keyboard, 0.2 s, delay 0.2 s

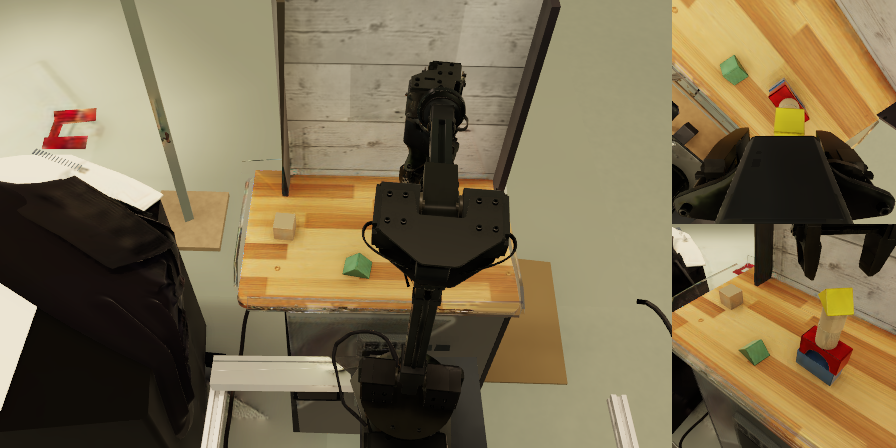R 116 642 562, 0 100 -2, 68 1 73, 55. Camera 809, 0 80 60, 100 0 0

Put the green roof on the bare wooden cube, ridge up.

> a20 f17 s4 i1 q6
